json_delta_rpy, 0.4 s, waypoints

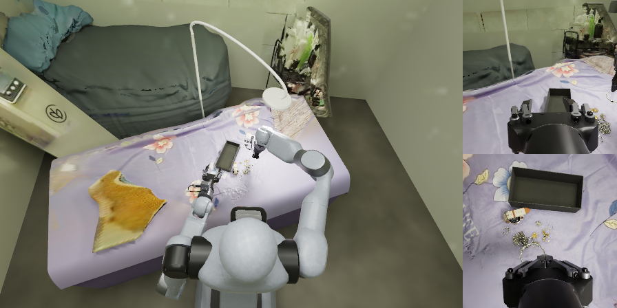R 640 -81 122, 15 10 -98, 96 -23 13, 2. L 544 148 182, 94 -14 -32, -14 -99 0, 62. Camera -123 40 1439, 51 1 -86, 3 -100 1

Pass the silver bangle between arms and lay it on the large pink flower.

{"right": {"position": {"x": -18.8, "y": 69.0, "z": 21.3}, "rotation": {"roll": 4.1, "pitch": -3.1, "yaw": 3.6}, "grip": 0.00}, "left": {"position": {"x": 9.4, "y": -100.2, "z": -23.5}, "rotation": {"roll": 0.3, "pitch": 2.7, "yaw": -1.7}}}
